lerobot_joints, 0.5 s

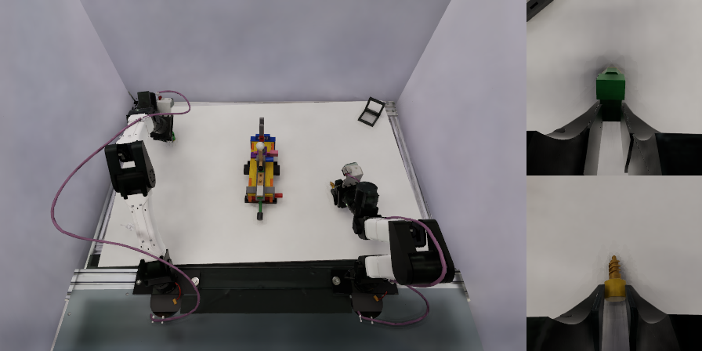R joints 3 76 11 39 -12 -6, 310 -258 33, 86 26 -43, 29 -96 0, 22. L joints 9 135 112 -36 8 13, 544 382 36, 52 -5 -85, -9 -100 0, 20. Camera -184 -1 961, 51 1 -86, 0 -100 -1
{"right_j1.pos": 3.1, "right_j2.pos": 76.4, "right_j3.pos": 10.5, "right_j4.pos": 39.0, "right_j5.pos": -12.4, "right_j6.pos": -6.4, "right_grip.pos": 23, "left_j1.pos": 9.1, "left_j2.pos": 134.8, "left_j3.pos": 111.6, "left_j4.pos": -36.1, "left_j5.pos": 7.9, "left_j6.pos": 12.6, "left_grip.pos": 21}

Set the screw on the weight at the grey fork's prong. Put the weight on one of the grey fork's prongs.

{"right_j1.pos": 3.0, "right_j2.pos": 67.7, "right_j3.pos": 15.6, "right_j4.pos": 24.9, "right_j5.pos": -12.5, "right_j6.pos": -6.3, "right_grip.pos": 0, "left_j1.pos": 9.0, "left_j2.pos": 132.8, "left_j3.pos": 114.2, "left_j4.pos": -40.7, "left_j5.pos": 7.6, "left_j6.pos": 12.1, "left_grip.pos": 0}
